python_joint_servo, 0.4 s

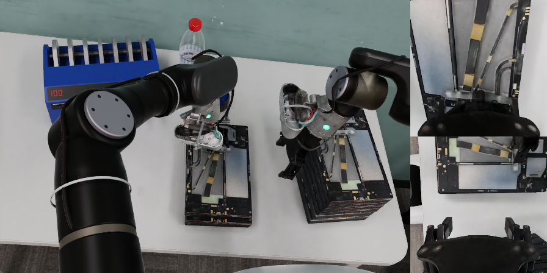R joints 109 38 -114 -100 53 52 46, 407 -95 177, 2 21 -98, 100 -9 0, 70. L joints -91 10 122 -56 33 -54 -20, 497 40 68, -2 -19 -98, 10 98 -19, 0. Camera -4 206 932, 52 -15 -84, -7 -99 13
right.servo_j([1.895, 0.667, -1.988, -1.740, 0.924, 0.915, 0.801])
right.gripper.move(0.070)
left.servo_j([-1.590, 0.172, 2.130, -0.973, 0.573, -0.942, -0.347])
left.gripper.move(0.000)

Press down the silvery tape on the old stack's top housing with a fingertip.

right.servo_j([1.886, 0.664, -1.989, -1.738, 0.926, 0.912, 0.791])
left.servo_j([-1.640, 0.279, 2.140, -1.142, 0.431, -0.825, -0.475])
